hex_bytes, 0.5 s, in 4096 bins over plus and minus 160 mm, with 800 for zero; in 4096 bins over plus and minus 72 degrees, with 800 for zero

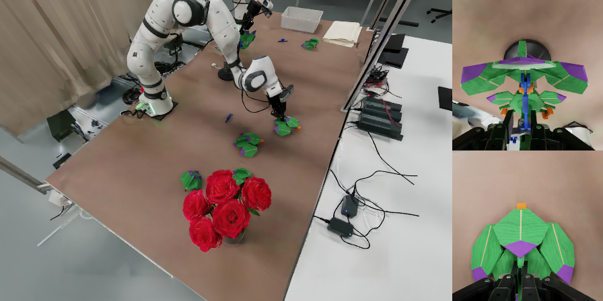R 290 824 827, 41 86 -31, -60 0 -80, 8. L 80 586 1348, -48 87 -10, 18 -1 -98, 24. Camera 866, -2 80 60, 100 3 0

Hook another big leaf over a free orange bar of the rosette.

9F79FF58F7FD7EE816FE86DA79E6928746CB60CBA3
